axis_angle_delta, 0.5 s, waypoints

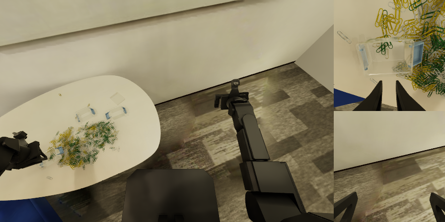R 602 -280 136, 82 -10 -56, -1 -99 16, 99. L 307 566 76, -3 0 -100, 56 -83 -2, 18. Base. Camera 220 26 659, 49 0 -87, 0 -100 0

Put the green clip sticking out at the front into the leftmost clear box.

left position: -0.8 -6.5 0.3; rotation: 0.26 -0.47 -0.84 2.4; gripper: 2.0
